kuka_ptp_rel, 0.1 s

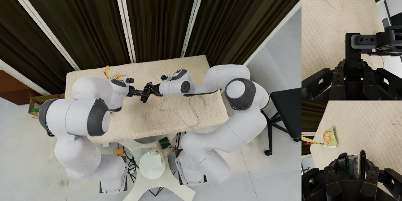R joints -55 44 60 -129 -146 187 123, 478 -26 122, 37 61 -71, -36 -61 -71, 51. L joints -7 12 -7 -140 -80 133 30, 448 5 115, 2 -77 -64, -37 -60 71, 26. Camera -22 -8 1104, 39 -2 -92, -9 -100 -1

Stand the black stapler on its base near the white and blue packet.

R: PTP_REL {A1 -0.01, A2 -0.01, A3 0.00, A4 0.01, A5 0.04, A6 0.07, A7 -0.01}
R: GRIP(11.3)
L: PTP_REL {A1 -0.28, A2 0.28, A3 0.20, A4 0.22, A5 -0.11, A6 0.03, A7 0.08}
L: GRIP(0.2)
